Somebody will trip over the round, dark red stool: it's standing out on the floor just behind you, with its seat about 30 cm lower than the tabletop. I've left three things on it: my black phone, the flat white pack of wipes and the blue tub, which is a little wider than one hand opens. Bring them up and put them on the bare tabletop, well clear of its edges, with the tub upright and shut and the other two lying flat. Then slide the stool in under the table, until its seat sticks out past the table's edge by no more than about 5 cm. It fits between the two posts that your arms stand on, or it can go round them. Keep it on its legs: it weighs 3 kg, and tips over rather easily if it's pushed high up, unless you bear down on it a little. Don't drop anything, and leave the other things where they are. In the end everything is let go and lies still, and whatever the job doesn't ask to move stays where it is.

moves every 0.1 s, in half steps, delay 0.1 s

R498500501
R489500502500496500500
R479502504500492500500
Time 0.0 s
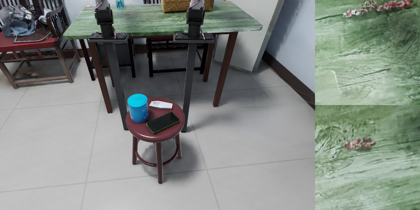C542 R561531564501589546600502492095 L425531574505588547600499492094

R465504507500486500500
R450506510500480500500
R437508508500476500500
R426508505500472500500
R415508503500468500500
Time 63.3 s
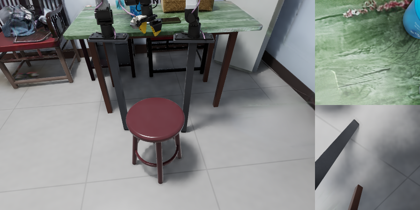C542 R488602502509599491431513571093 L425531574505588547600499492094

R501518413490476511500
R501518413490478511500
R500518411488478512500
R501520410487478510500
R503522409488480507500
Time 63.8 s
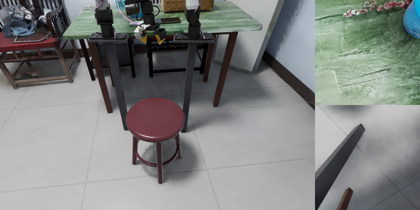C542 R492607486511599490417514554093 L425531574505588547600499492094

R505524408487480506500
R509528408488480503500
R512530408489480502500
R514530407488480500500
R513528406488480500500
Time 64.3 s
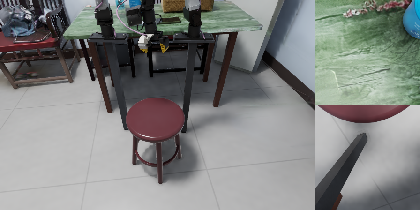C542 R495612470513599490408516536093 L425531574505588547600499492094

R511528407488480500500
R506524403487480501500
R501522398485480502500
R499520395483480503500
R502522396485478502500
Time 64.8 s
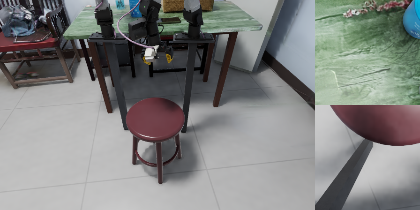C542 R500619455518598492404519518093 L425531574505588547600499492094

R506522395486478499500
R506522395486478499500
R509522396486478497500
R512522397486478497500
R515522397488476496500
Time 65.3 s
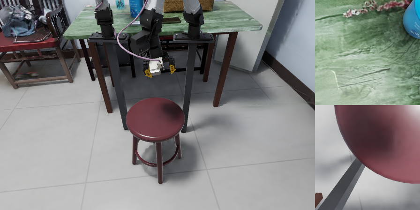C542 R503626436521597493402521498093 L425531574505588547600499492094

R518522400488476496500
R521522400490474495500
R523522404490472492500
R525524407492472491500
R530524411494472490500
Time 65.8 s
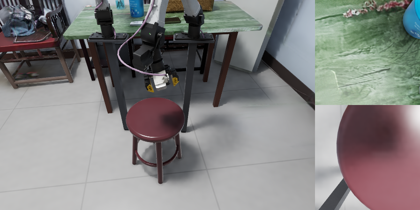C542 R505632418523597493404521480093 L425531574505588547600499492094

R533524416495470489500
R536522417495470489500
R536522417497468488500
R535522420497470488500
R537530426499470487500
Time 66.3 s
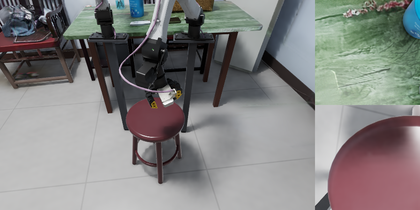C542 R508638402526596496410523463093 L425531574505588547600499492094

R538536432499472487500
R535546450502476487500
R531548467502482487500
R528544481503486489500
R522526489501492490500
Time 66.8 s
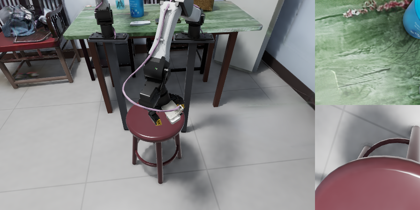C542 R511647390529596499417525450093 L425531574505588547600499492094

R518522491499494491500
R518518491498496492500
R516522488498496492500
R515522491499496494500
R515522491497498495500
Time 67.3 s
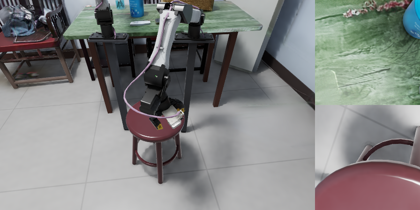C542 R512653390530595502418527449093 L425531574505588547600499492094

R515518491497498495500
R514518489496498493500
R513520487494498494500
R512516485494498494500
R511508484494498494500
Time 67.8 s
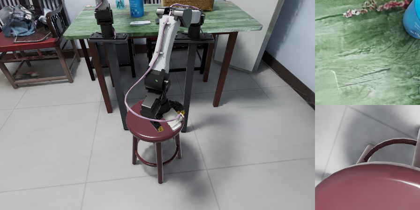C542 R512656391531595503419528449093 L425531574505588547600499492094

R512502481492498495500
R512500481492498495500
R511500484494498494500
R512500485494498494500
R511500487495498496500
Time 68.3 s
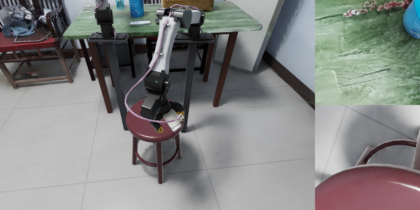C542 R512656389532595502419528448093 L425531574505588547600499492094

R510502494
R505502497
hold
hold
hold
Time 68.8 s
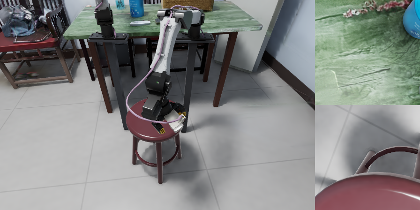C542 R514657388533594501420529447093 L425531574505588547600499492094

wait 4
R498512501
R500526500
R500550500
R501568502
R502578503
R502578503
R500574500
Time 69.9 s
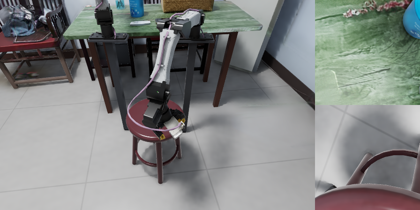C542 R514668389534594501420529447093 L425531574505588547600499492094

R498572497
R498572497
R499574498
R499562505
R498550513
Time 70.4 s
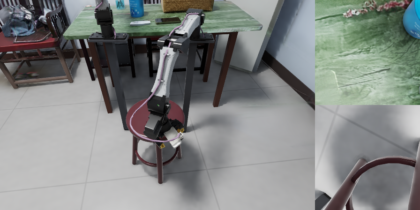C542 R514684388533594500420528447093 L425531574505588547600499492094

R496528521
R492514521
R487512524504500502500
R485516533507502503500
R484514531508502505500
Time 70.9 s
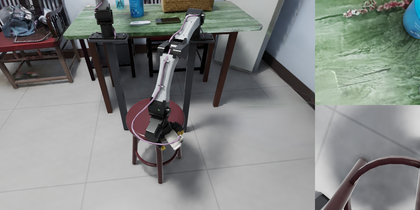C542 R514690391533594501420529447093 L425531574505588547600499492094

R487514529508502505500
R491516536512502504500
R491518543515500505500
R490520548516502507500
R490522553518502506500
R489526558520502506500
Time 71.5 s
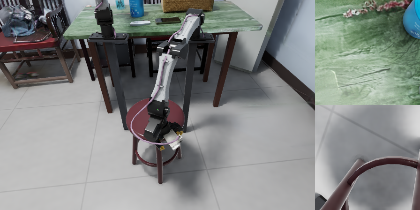C542 R514691391533594499420528447093 L425531574505588547600499492094

R488524561520502506500
R488524561520502506500
R490524560520502506500
R490524560520502506500
R490524560520502506500
R488524561520502506500
R490524560520502506500
R490524560520502506500
R490524560520502506500
R488530573525502506500
R488538584529502506500
R489542601534502505500
R487546616536502506500
R487548639541500505500
R488548638541500505500
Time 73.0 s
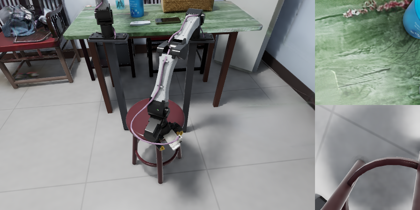C542 R514691390534594499420528446093 L425531574505588547600499492094

R485544636542500507500
R484546655548498506500
R485544652549498507500
R486540649549498507500
R484538643547498509500
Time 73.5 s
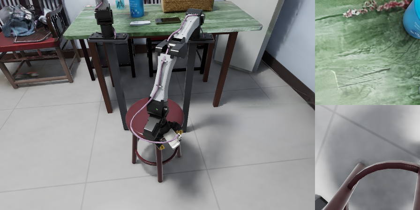C542 R513692393535594499421529446094 L425531574505588547600499492094

R485532648546498507500
R486530642545498508500
R484526643544496506500
R485524648544496506500
R486518649543496504500
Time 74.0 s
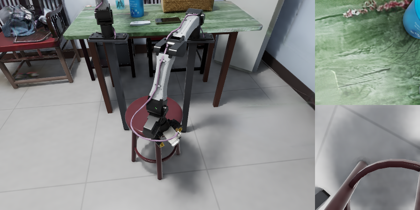C542 R513692398535594502422530445094 L425531574505588547600499492094

R486514649540494504500
R488514648540494504500
R489512647539494502500
R493510642537494503500
R496506639536494501500
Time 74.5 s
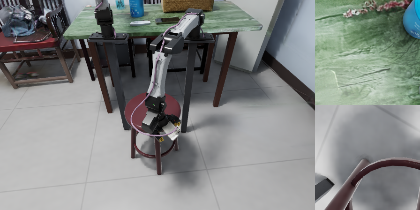C542 R512692408536593505425532443094 L425531574505588547600499492094

R495504634534494502500
R496504620534496502500
R497502617534498502500
R497502614534498502500
R499500613534498502500
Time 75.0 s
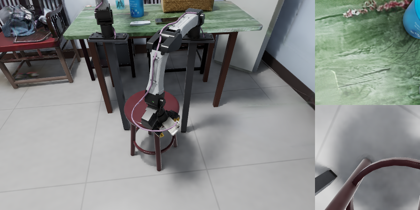C542 R512692414536593506427533440094 L425531574505588547600499492094

R498498611533498501500
R498498611533498501500
R500498610534498502500
R501498609534500502500
R501498605536500501500
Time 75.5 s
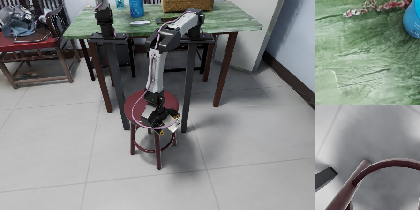C542 R512692417537593506429533438094 L425531574505588547600499492094

R499500599536502501500
R500500596536502501500
R504500598536502501500
R500500500500500500500
R500500500
R499500505
R500500507
